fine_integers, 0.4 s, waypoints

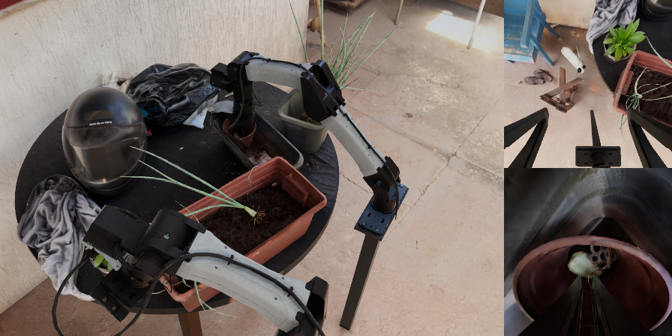R 468 -307 58, -3 8 -100, 36 -93 -8, 16. L 279 355 310, 47 1 -88, 0 -100 -1, 98. Camera -146 610 1090, 36 -57 -73, -85 -53 0
46825,-30692,5849,-30078,-5570,213,1559,27925,35465,31029,-30393,18,-7668,9820

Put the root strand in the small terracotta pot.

45814,-30330,12000,-30207,-5525,-1511,1416,27948,35483,31045,-30384,21,-7684,9820
